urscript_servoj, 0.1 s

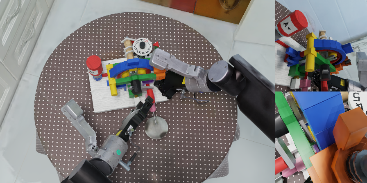R joints 64 35 -89 -69 45 18 35, 504 -43 25, 19 63 -75, 96 -27 1, 0. L joints 5 20 41 -113 -79 -6 28, 413 -4 110, 84 -42 -35, 11 -49 86, 36. Camera 123 -6 1075, 32 2 -95, 6 -100 0
servoj([1.1083, 0.6110, -1.5476, -1.1971, 0.7849, 0.3197, 0.6029]) # right
rq_move(255) # right
servoj([0.0907, 0.3460, 0.7080, -1.9667, -1.3763, -0.1104, 0.4883]) # left
rq_move(123) # left

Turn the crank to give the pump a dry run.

servoj([1.1014, 0.6094, -1.5576, -1.1933, 0.7827, 0.3309, 0.6045]) # right
servoj([0.0641, 0.3070, 0.7023, -1.9257, -1.3786, -0.0849, 0.4920]) # left
